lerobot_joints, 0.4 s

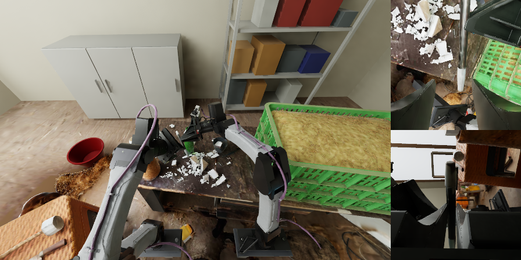R joints 25 111 98 -18 -69 54, 336 113 296, -11 98 -18, 15 -16 -98, 10. L joints -9 63 82 -62 12 -49, 254 126 313, 67 -32 -67, 31 -70 64, 45. Camera -106 49 802, 70 1 -71, 0 -100 -1
{"right_j1.pos": 25.1, "right_j2.pos": 111.1, "right_j3.pos": 98.4, "right_j4.pos": -18.0, "right_j5.pos": -69.0, "right_j6.pos": 53.6, "right_grip.pos": 12, "left_j1.pos": -9.4, "left_j2.pos": 63.1, "left_j3.pos": 82.0, "left_j4.pos": -62.0, "left_j5.pos": 11.5, "left_j6.pos": -48.9, "left_grip.pos": 52}

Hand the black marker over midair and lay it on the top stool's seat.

{"right_j1.pos": 25.3, "right_j2.pos": 110.6, "right_j3.pos": 99.2, "right_j4.pos": -18.9, "right_j5.pos": -69.1, "right_j6.pos": 53.4, "right_grip.pos": 0, "left_j1.pos": -10.1, "left_j2.pos": 62.1, "left_j3.pos": 82.0, "left_j4.pos": -62.1, "left_j5.pos": 12.5, "left_j6.pos": -49.6, "left_grip.pos": 52}
